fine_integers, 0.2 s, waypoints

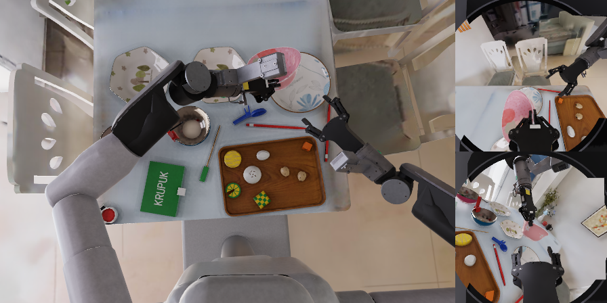R 414 -210 217, 79 60 -16, 56 -58 60, 70. L 489 -111 226, 19 -76 -62, -98 -11 -17, 3. Camera 201 25 1012, 15 -1 -99, -6 -100 0
41375,-20983,21747,19073,14440,20355,6962,48905,-11091,22580,17801,-17266,10157,345

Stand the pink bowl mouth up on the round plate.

41601,-25094,22437,21851,14827,18570,7038,48945,-14739,17936,16979,-20045,11213,0
